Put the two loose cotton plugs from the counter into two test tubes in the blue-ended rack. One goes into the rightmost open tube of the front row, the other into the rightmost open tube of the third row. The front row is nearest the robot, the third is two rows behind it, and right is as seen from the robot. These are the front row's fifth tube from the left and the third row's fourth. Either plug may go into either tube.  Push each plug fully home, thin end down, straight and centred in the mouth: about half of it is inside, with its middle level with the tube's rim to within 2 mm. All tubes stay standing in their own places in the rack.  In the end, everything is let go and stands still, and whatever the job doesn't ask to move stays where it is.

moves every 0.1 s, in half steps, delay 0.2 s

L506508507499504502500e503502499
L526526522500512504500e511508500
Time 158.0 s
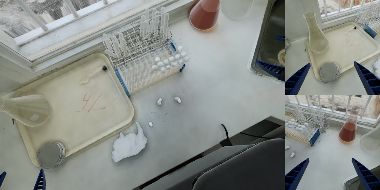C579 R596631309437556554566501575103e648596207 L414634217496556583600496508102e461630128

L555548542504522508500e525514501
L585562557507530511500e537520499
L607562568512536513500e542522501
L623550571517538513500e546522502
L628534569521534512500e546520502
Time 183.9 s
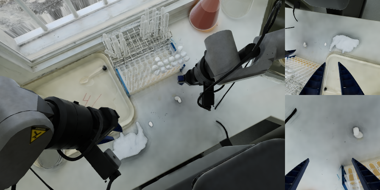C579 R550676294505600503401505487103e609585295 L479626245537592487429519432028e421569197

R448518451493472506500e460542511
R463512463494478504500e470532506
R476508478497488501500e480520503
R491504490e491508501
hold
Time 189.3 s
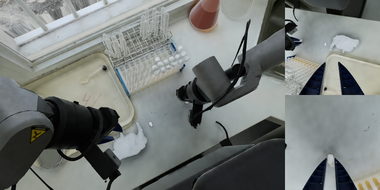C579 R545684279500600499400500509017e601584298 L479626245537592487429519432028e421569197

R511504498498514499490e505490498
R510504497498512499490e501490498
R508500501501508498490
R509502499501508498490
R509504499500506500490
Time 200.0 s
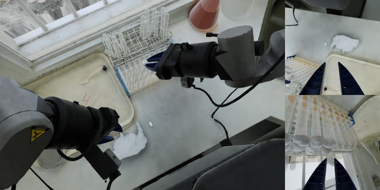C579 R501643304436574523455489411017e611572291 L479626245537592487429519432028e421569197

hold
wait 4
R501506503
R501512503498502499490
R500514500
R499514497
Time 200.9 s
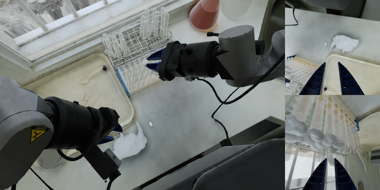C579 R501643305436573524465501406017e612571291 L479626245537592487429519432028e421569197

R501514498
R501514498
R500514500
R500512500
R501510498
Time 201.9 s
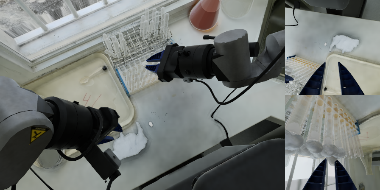C579 R501647305437574524465500406017e611573292 L479626245537592487429519432028e421569197

R499510497
R499510497
R500512500
R500512500
R499510497
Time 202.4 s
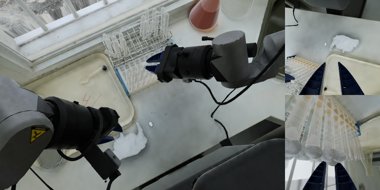C579 R501649305437574524465500406017e610574293 L479626245537592487429519432028e421569197

R499508497
R501506498
R501506498
R503506499
R501506496
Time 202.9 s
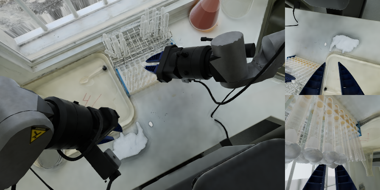C579 R500650306436573524465500406017e610574293 L479626245537592487429519432028e421569197

R503506497
R503506499
R503506499
R503506497
R501504498498500499514
R499500502498500499512
R502478501500500500509
R500452500
R528438504
R555434508
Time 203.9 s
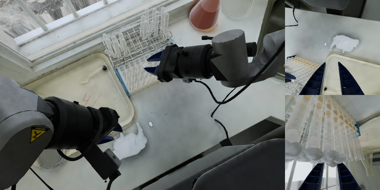C579 R501648305437574523465499406028e612573291 L479626245537592487429519432028e421569197

R578432514
R587430518
R580436521
R567444521
R537466516
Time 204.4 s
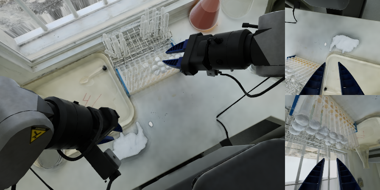C579 R518633306437574522466499406028e628566278 L479626245537592487429519432028e421569197

R511484511
R499496502
R499496502
R499496502
R499496502
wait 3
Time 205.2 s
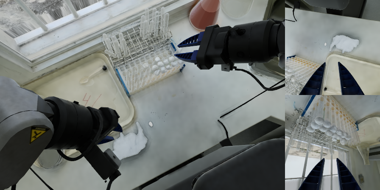C579 R524628309437574523465500406028e635566270 L479626245537592487429519432028e421569197

hold
hold
hold
hold
hold
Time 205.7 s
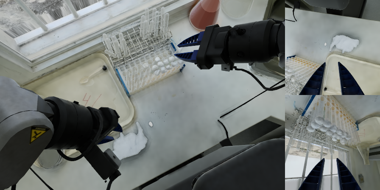C579 R524628309437574524465500406028e635566270 L479626245537592487429519432028e421569197

hold
hold
hold
hold
hold
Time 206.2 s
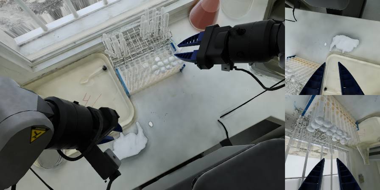C579 R524628309437574524465500406028e635566270 L479626245537592487429519432028e421569197

hold
hold
hold
hold
hold
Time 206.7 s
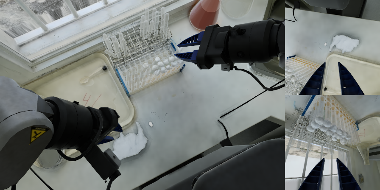C579 R524628309437574524465500406028e635566270 L479626245537592487429519432028e421569197

done
